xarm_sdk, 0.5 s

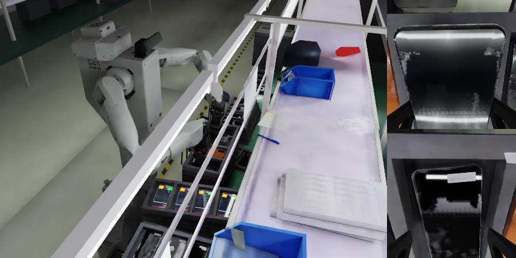R 428 -26 387, 1 0 -100, -4 100 0, 79. L 418 209 391, -12 0 -99, -3 100 0, 78. Camera 921 -1433 1603, -30 77 -56, 93 36 0
right.set_servo_cartesian([428.3, -25.9, 387.1, -179.9, 0.5, -177.5])
right.set_gripper_position(750)
left.set_servo_cartesian([417.9, 209.4, 391.3, 179.8, -6.7, -178.1])
left.set_gripper_position(733)

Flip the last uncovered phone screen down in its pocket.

right.set_servo_cartesian([422.6, -24.7, 361.5, -179.8, 0.1, -174.5])
right.set_gripper_position(804)
left.set_servo_cartesian([431.0, 207.7, 366.7, 179.8, -6.6, -178.5])
left.set_gripper_position(608)
